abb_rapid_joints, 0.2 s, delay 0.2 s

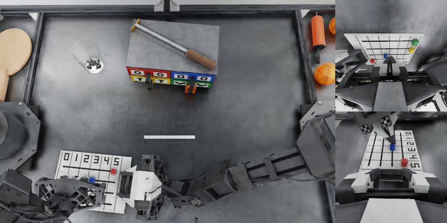R joints 19 37 11 -127 26 141, -126 124 19, 7 86 -50, 100 -8 1, 43. L joints -38 4 39 18 58 47, -116 221 27, 32 -2 -95, 9 100 1, 0. Camera -127 -1 688, 29 1 -96, 0 -100 -1
T_ROB_R: MoveAbsJ [19.2,37.1,11.5,-126.8,26.1,141.4], vmax, fine, tool0;
T_ROB_R: g_MoveTo 43.4;
T_ROB_L: MoveAbsJ [-37.8,4.5,38.9,18.2,58.4,46.7], vmax, fine, tool0;
T_ROB_L: g_MoveTo 0.0;

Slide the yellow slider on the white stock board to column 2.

T_ROB_R: g_MoveTo 0.0;
T_ROB_L: MoveAbsJ [-44.8,-3.0,48.6,16.9,57.8,40.7], vmax, fine, tool0;
